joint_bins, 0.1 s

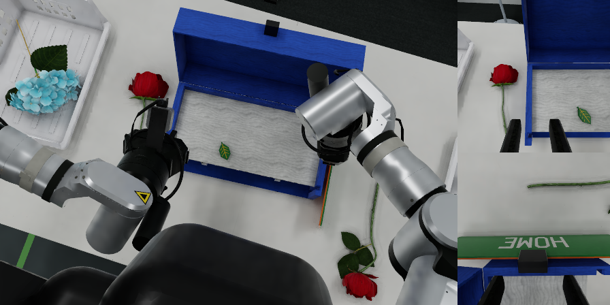R joints -82 -35 73 -62 -64 80 47, 435 -169 146, 2 -25 -97, -100 -8 0, 64. L joints -64 61 -90 -136 -2 91 -22, 320 178 220, 70 7 -71, 9 -100 -1, 31. Camera 168 -9 1071, 19 6 -98, 30 -95 0

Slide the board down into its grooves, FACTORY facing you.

131 127 127 129 127 123 125 180 128 128 128 128 128 128 128 85
